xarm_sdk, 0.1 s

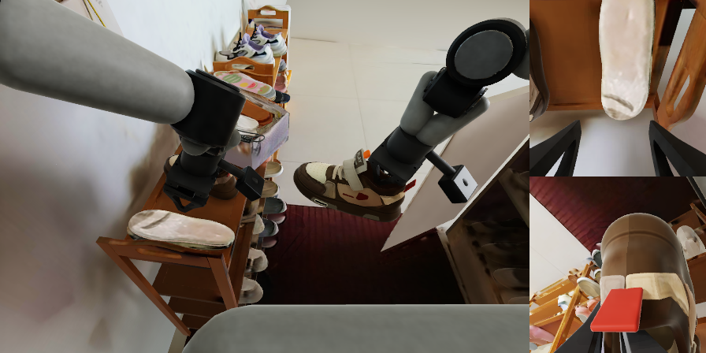R 404 -150 111, 23 5 -97, -69 71 -13, 12. L 368 206 109, 4 39 -92, -99 16 3, 55. Base. Camera 65 62 471, 69 2 -72, 0 -100 -2
right.set_servo_cartesian([404.0, -149.6, 111.4, -172.2, 11.4, -134.0])
right.set_gripper_position(115)
left.set_servo_cartesian([367.8, 205.6, 109.1, 178.4, 23.2, -100.0])
left.set_gripper_position(518)
base.move(0.0, 0.0, 0.0)

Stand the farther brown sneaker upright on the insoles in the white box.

right.set_servo_cartesian([403.8, -149.7, 111.2, -172.2, 11.4, -134.0])
right.set_gripper_position(0)
left.set_servo_cartesian([397.3, 198.0, 128.1, 177.0, 22.4, -102.1])
left.set_gripper_position(448)
